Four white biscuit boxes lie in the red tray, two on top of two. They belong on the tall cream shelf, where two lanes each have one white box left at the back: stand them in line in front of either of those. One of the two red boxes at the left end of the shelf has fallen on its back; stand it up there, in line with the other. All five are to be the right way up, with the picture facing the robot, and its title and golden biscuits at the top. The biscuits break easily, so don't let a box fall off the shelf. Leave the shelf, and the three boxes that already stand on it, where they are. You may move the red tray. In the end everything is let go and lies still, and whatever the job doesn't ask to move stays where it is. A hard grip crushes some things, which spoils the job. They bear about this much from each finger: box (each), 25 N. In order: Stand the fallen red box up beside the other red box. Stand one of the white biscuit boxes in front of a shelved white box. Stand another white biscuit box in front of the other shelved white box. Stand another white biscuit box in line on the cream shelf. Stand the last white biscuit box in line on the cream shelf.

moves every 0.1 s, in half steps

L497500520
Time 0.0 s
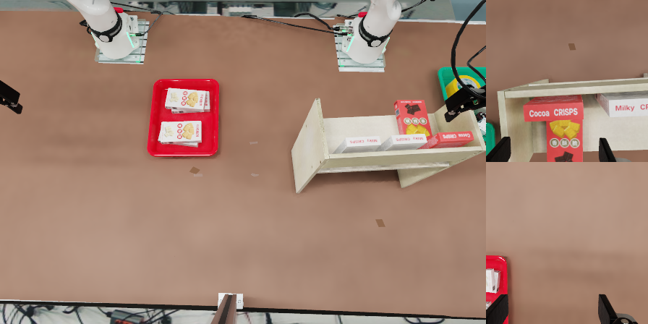C570 R357654337500600497400500498089e362593458 L621647330503600493400503502089e625593453

L494500536
L489504566501500503500
L487504593
L486502590499500506500
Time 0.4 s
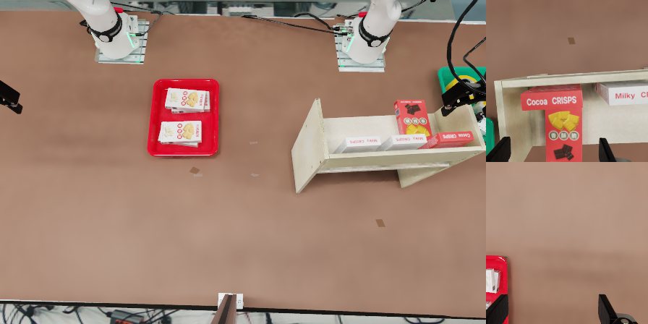C570 R357654337500600497400500498089e362593458 L621648336503600495400503502089e625592458

L487524589497500505500
L490546581497500505500
L491560570497500505500
L496578552497500505500
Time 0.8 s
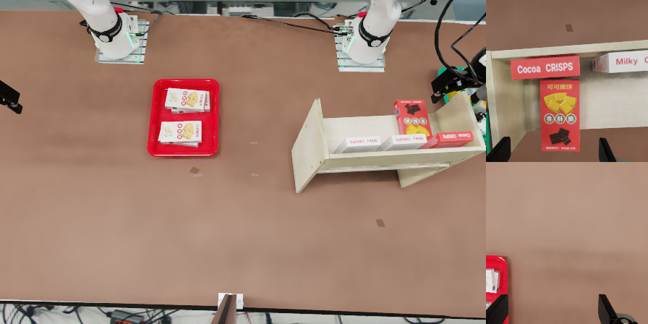C570 R357654337500600497400500498089e362593458 L620654346502600495400502502089e625591468

L499588535495500504500
L501588524495500504500
L503584518
L504570517
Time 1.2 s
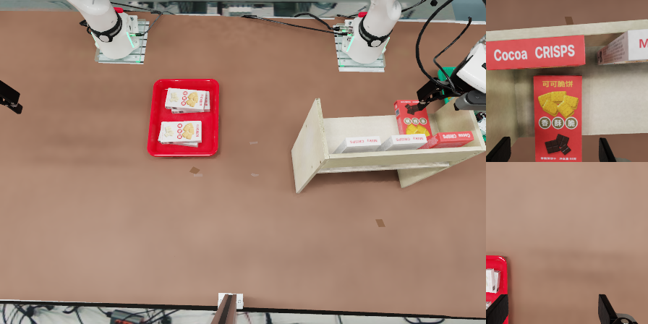C570 R357654337500600497400500498089e362593458 L620668348501600495400502501089e625591471

L503556514
L501542513
L500528512
L501520510
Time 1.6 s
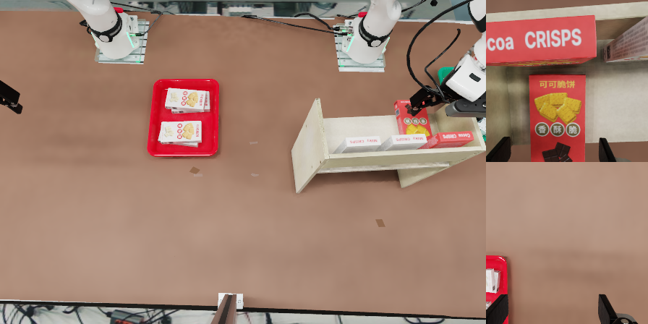C570 R357654337500600497400500498089e362593458 L621675348501600495400501501089e625591471

L499516509
L500514507
L500514507
L500514507
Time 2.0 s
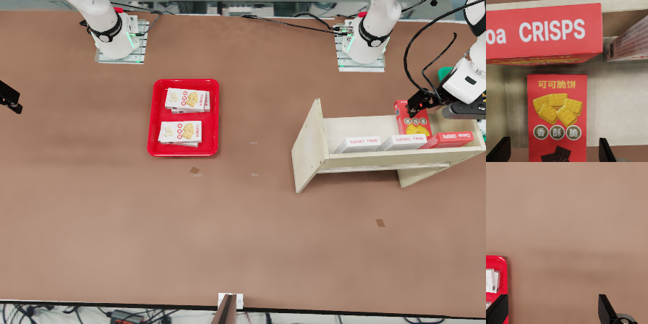C570 R357654337500600497400500498089e362593458 L621678349501600495400501501089e625591471

L500516507
L500512507
L499508506
L500502504
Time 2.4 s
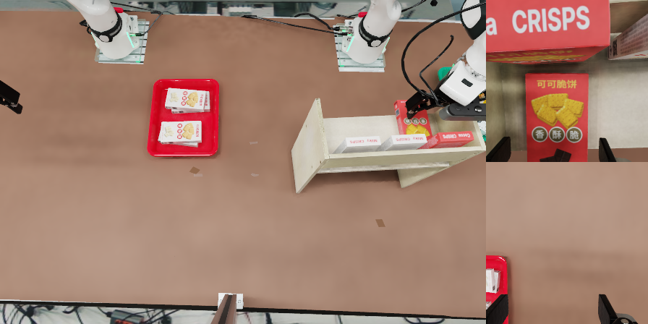C570 R357654337500600497400500498089e362593458 L621681349501600495400501501089e625591471

L498498503
L498496503
L498496503
L500496504
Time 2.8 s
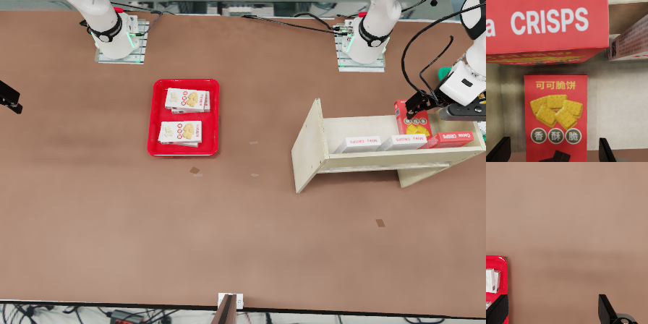C570 R357654337500600497400500498089e362593458 L621681349500600494400501501089e625591471

L501496506
L500496507
L500496504
hold
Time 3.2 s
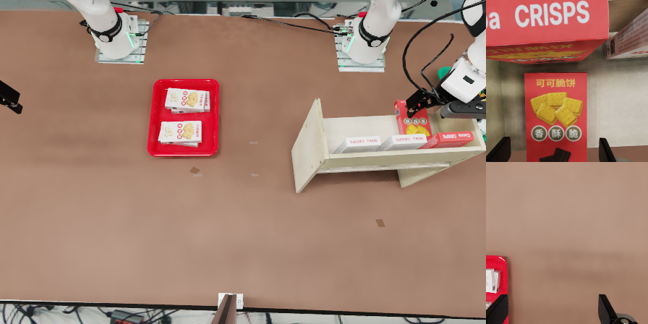C570 R357654337500600497400500498089e362593458 L621680350500600493400500502089e625591472

hold
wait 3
L501512498
L503524499
L504538500500498500500
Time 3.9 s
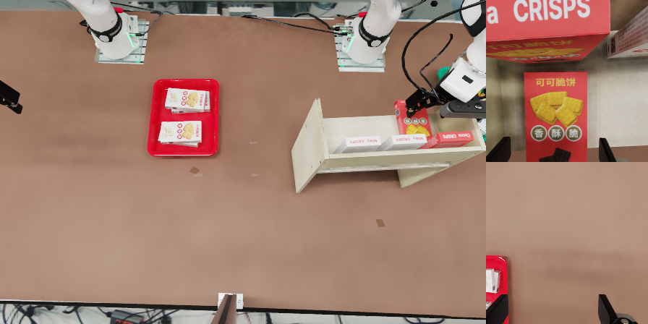C570 R357654337500600497400500498089e362593458 L621681350500600493400500502089e625591473

L506548501
L504538500
L504536498
L503532495
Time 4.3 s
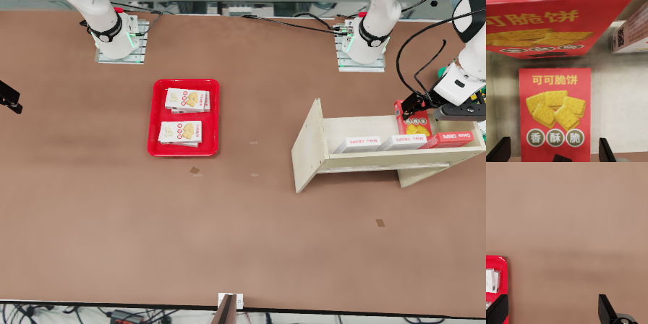C570 R357654337500600497400500498089e362593458 L622687351500600492400500501089e625591473

L503528495
L503528492
L503526492
L503526492
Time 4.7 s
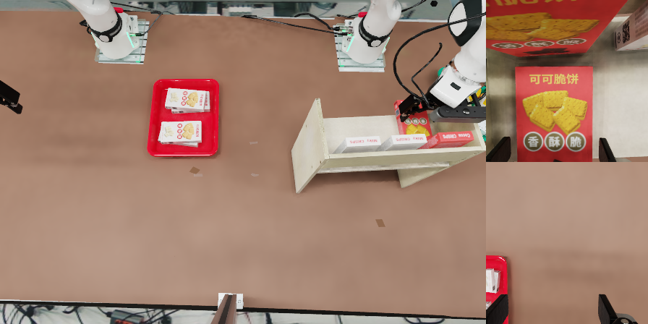C570 R357654337500600497400500498089e362593458 L622690351500600492400500501089e625591472

L501522491
L501522491
L502524489
L501520491
